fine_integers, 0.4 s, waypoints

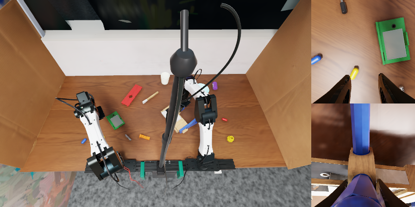R 354 -136 88, -26 18 -95, -68 -73 4, 26. L 240 371 214, 36 18 -91, 46 -89 0, 27. Camera -184 42 995, 55 -2 -84, -2 -100 1
35446,-13584,8753,-28123,11225,4784,2635,23977,37070,21429,-28977,-7057,-6177,2659

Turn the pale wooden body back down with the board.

35357,-13394,8444,-28082,11575,4979,1204,24000,37082,21450,-28972,-7053,-6192,2730
